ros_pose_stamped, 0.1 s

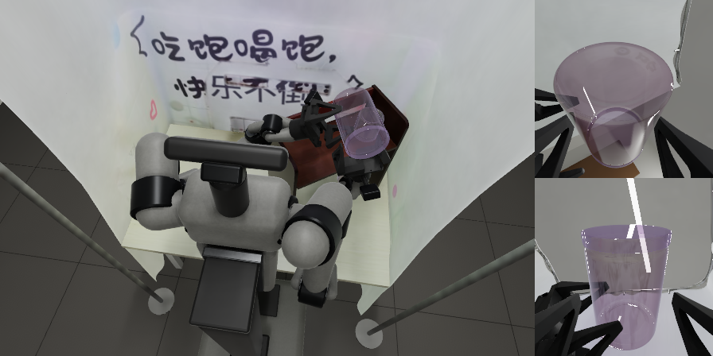R 251 -253 492, 0 23 97, 25 -94 22, 89. L 286 -205 530, -8 -86 50, -6 51 86, 79. Camera -276 -96 1112, 54 7 -84, 14 -99 0
right_pose: {position: {x: 0.2510, y: -0.2534, z: 0.4922}, orientation: {x: -0.012, y: -0.115, z: -0.985, w: 0.124}}
right_gripper: {position: 0.0886}
left_pose: {position: {x: 0.2863, y: -0.2048, z: 0.5302}, orientation: {x: 0.496, y: -0.050, z: 0.004, w: 0.867}}
left_gripper: {position: 0.0794}

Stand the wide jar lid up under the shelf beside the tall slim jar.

right_pose: {position: {x: 0.2527, y: -0.2526, z: 0.5043}, orientation: {x: -0.009, y: -0.144, z: -0.981, w: 0.127}}
right_gripper: {position: 0.0900}
left_pose: {position: {x: 0.2856, y: -0.2046, z: 0.5295}, orientation: {x: 0.498, y: -0.055, z: 0.008, w: 0.865}}
left_gripper: {position: 0.0644}
